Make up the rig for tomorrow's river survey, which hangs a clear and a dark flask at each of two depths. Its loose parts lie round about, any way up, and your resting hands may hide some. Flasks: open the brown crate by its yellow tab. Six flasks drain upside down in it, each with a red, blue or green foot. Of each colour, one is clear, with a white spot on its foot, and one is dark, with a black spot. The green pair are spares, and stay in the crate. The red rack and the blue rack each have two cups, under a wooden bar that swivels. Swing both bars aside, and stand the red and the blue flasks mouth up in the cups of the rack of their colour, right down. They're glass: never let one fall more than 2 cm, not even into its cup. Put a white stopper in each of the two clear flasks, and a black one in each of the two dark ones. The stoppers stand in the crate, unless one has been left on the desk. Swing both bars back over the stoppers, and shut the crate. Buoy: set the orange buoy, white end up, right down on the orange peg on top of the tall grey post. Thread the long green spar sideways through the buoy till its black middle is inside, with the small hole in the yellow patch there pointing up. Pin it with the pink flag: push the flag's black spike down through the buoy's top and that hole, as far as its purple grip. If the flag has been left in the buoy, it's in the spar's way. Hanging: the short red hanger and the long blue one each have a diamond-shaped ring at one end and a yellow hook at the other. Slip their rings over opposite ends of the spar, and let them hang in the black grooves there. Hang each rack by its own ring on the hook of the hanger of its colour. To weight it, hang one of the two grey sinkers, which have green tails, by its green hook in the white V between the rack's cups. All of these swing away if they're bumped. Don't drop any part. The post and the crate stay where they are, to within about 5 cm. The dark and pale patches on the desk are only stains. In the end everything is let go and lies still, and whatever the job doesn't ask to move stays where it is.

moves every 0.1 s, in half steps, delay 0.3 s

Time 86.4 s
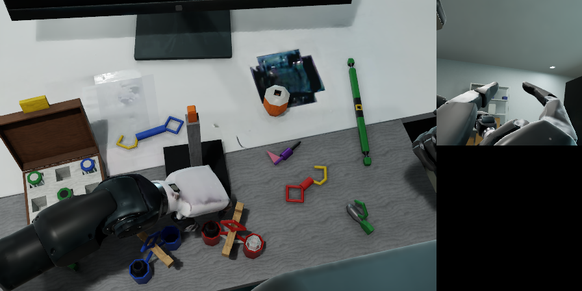C562 R569629324426433501505495600029e626685249 L493695317503599485588505547035e418646273

L412484554531472519500
L408490563527472516500e483520474
L404500562525470517500e489534475
L400512559521468517500
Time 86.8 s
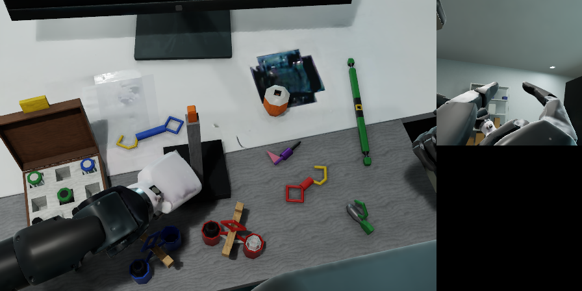C562 R569629324426433501505495600029e626685249 L478688324485599508576506564035e413641269

L400522549517470516500
L394526548517470518500e497544477
L407536534513476517500e501554476
L424550521506480511500
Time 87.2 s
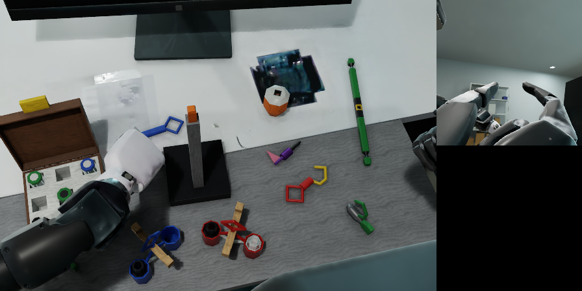C562 R569629324426433501505495600029e626685249 L460687337471593522562501578035e411645265

L451554509499490506500
L466548507499496504500
L481528504e506532489
L496516499e506526491
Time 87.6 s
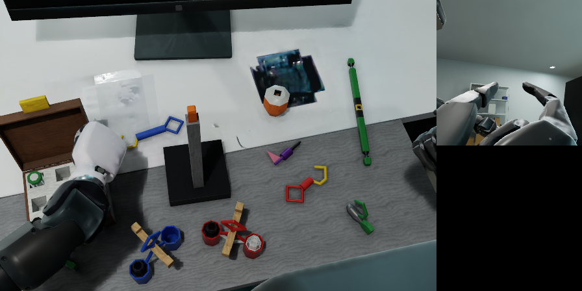C562 R569629324426433501505495600029e626685249 L442693344458587525549499587035e410652261

L504506499
L502504498
hold
hold
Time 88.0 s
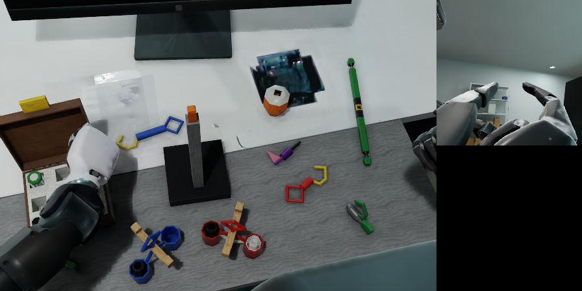C562 R569629324426433501505495600029e626685249 L439697345457587525548499588035e411656260

hold
hold
hold
R482504507509504496500 L496508501
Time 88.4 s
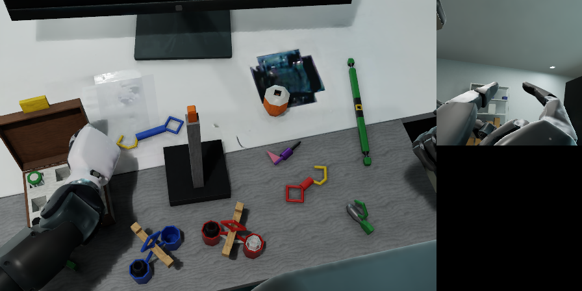C562 R569629324426433501505495600029e626685249 L439698345457587524548500588035e411656260

R467508514518506489500 L494518501498502500500
R439512518530506484500 L491524502
R420510521537506479500 L491522504
R403512517537502477500 L491522504e508526491
R391514513540500475500 L491522504e510530490
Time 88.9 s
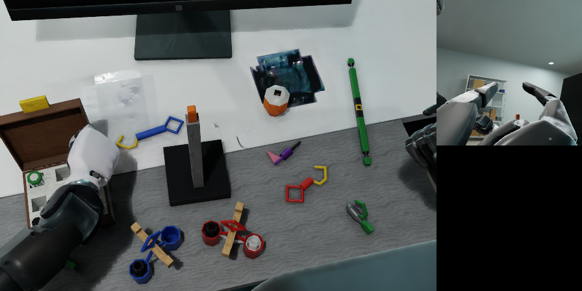C562 R565632326421439499509487599029e623686252 L438699345456587524549500587035e411657259

R387516506538496473500 L496518501
R384518501536494475500e421516557 L498510500
R385518495536494473500e418514551 L502500500502502500475
R384520491536492475500 L502500500502502500475
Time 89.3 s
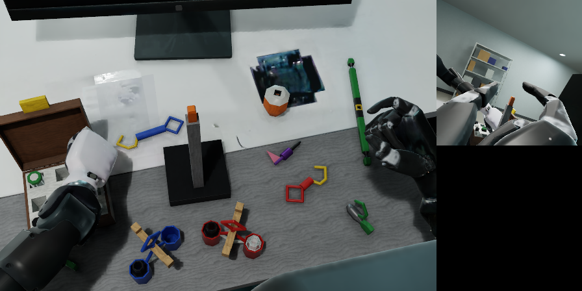C562 R547636329410458488507460591029e612690262 L436703346456587524549501587035e412660258

R385522485534490474500 L500500500500500500488
R383526482532490474500 L500500500500500500495
R396520481527490479500 L502500500500500500495
R408516479522492484500e436500526 L502500500500500500495e505510497
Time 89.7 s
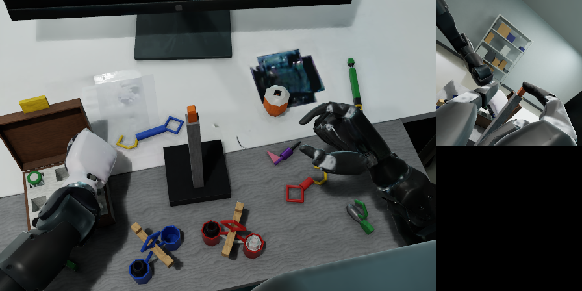C562 R525643328404482479494439579029e600692271 L436704346456587524549500587025e413661258

R426508481514494491500e442504513 L500490502500500500505e503508496
R438502481507496497500 L500484500
R464498489 L498474502
R483496493 L498468502
